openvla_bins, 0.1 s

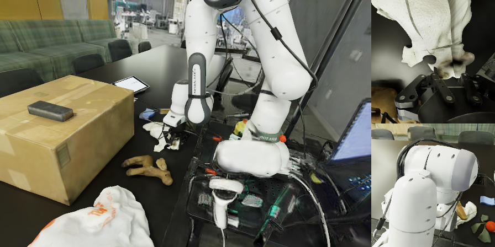R -53 116 917, -14 83 53, 96 -2 29, 40. Camera 629, 14 -84 -53

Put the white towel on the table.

128 130 129 128 128 128 4
